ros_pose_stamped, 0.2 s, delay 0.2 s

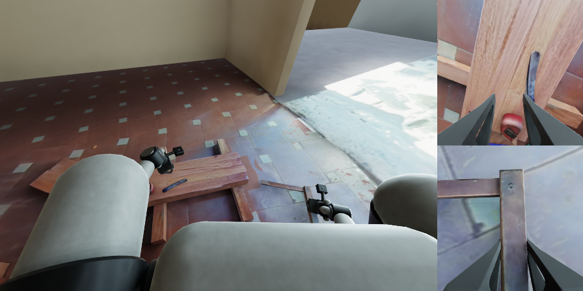R 398 -443 48, 51 -10 -85, -20 -98 -1, 34. L 504 315 207, 19 -10 -98, -82 -56 -10, 39. Base. Camera 67 59 839, 69 0 -72, 1 -100 1
right_pose: {position: {x: 0.3977, y: -0.4432, z: 0.0477}, orientation: {x: 0.958, y: -0.100, z: 0.269, w: 0.022}}
right_gripper: {position: 0.0336}
left_pose: {position: {x: 0.5043, y: 0.3150, z: 0.2070}, orientation: {x: 0.876, y: -0.470, z: 0.111, w: 0.000}}
left_gripper: {position: 0.0393}
base: {forward: 0.0000, left: 0.0000, turn_left: 0.000}

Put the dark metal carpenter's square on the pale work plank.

right_pose: {position: {x: 0.3986, y: -0.4463, z: 0.0494}, orientation: {x: 0.957, y: -0.102, z: 0.269, w: 0.024}}
right_gripper: {position: 0.0000}
left_pose: {position: {x: 0.5044, y: 0.3151, z: 0.2068}, orientation: {x: 0.875, y: -0.471, z: 0.111, w: 0.000}}
left_gripper: {position: 0.0410}
